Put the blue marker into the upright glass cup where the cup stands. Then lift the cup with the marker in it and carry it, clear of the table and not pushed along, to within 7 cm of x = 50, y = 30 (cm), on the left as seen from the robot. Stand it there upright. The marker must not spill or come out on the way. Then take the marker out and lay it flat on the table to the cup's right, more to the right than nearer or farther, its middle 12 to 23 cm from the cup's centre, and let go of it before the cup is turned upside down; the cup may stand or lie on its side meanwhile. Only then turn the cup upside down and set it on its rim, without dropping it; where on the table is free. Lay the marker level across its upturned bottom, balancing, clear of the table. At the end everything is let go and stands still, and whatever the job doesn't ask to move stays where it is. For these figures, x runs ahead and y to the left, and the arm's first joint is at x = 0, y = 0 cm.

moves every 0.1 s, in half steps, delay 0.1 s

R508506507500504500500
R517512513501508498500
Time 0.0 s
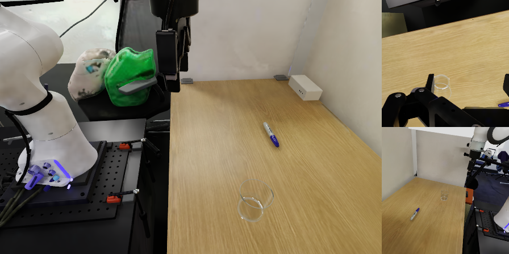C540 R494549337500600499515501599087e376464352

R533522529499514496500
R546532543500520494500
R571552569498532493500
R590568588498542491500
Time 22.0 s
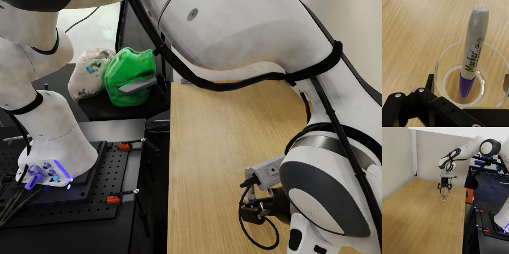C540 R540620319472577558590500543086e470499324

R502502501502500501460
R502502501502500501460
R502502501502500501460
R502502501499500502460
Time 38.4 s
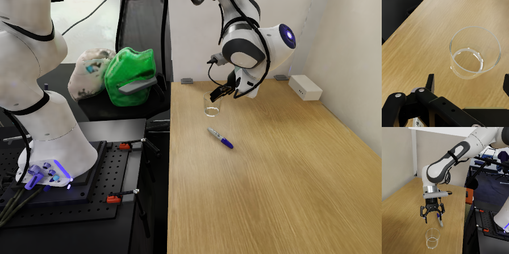C540 R528607423461577551579500561087e464482353

R514502517507500506500
R506498508
R503498503
hold
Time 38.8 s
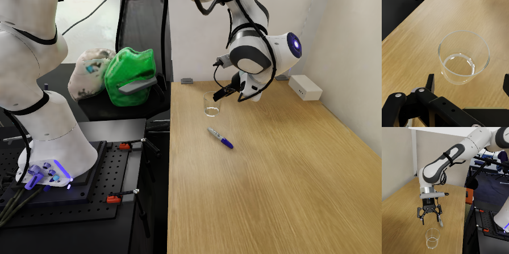C540 R530607426459573554579499561087e468487352

hold
R501504498
R501504498
R501504498
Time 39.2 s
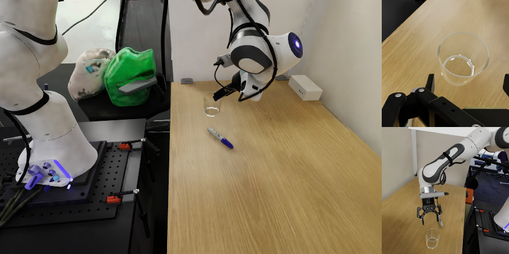C540 R530607426459573555579499562087e469487352

hold
hold
hold
hold
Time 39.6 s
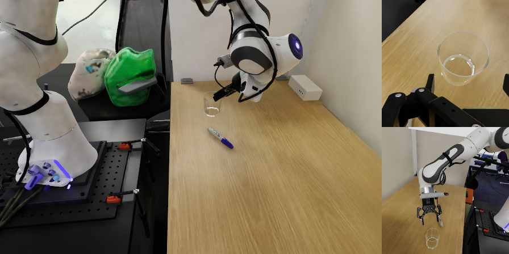C540 R530607426458573555579499561087e469487352

hold
hold
hold
hold
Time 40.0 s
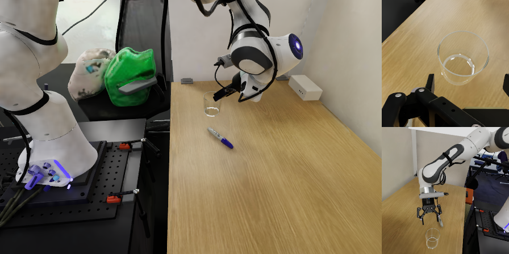C540 R530607426458573555579500561087e469488352

R497522503
R494542507
R487560515
R484570524
R482564532
R481552536
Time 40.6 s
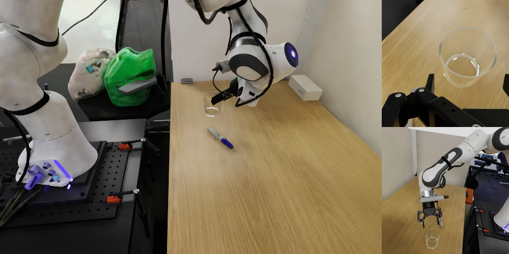C540 R528614428457572555580502561087e471490353

R479536535
R478524533
R476516532
R475514534
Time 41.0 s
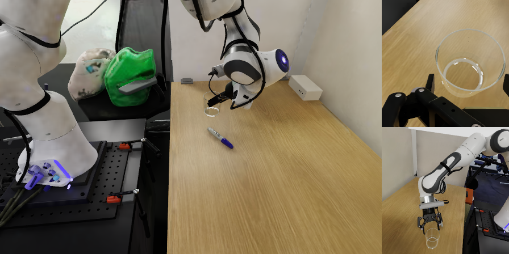C540 R525619433456572554579502561087e473493355

R482510526
R487508517
R493504508
R494504505
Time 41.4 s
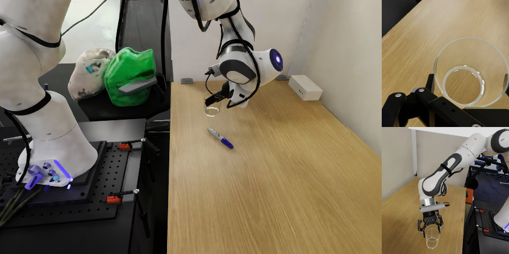C540 R523620436456572554579502562087e473493357

R496504505
R496504505
R494502505
R493498502
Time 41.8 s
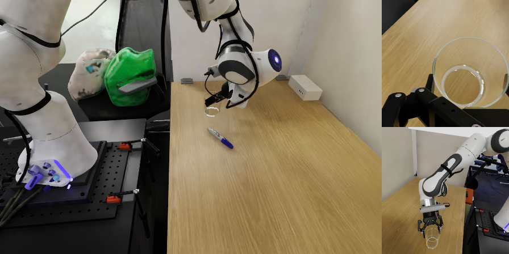C540 R523620436458573554579501561087e473493357

R496496499
R499494496
R500494494
R500494494
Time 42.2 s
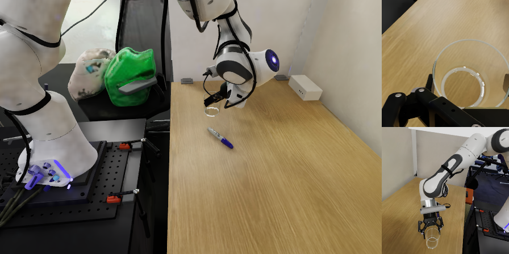C540 R522621437458573554580501560087e473493357

R499496496
hold
hold
hold
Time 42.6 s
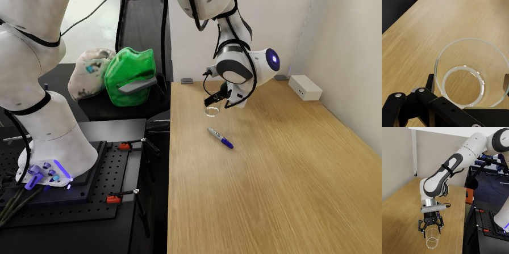C540 R522620436459573554579500561087e472492356

hold
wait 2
R500500500499500502460
R500500500499500502460
R500500500499500502460
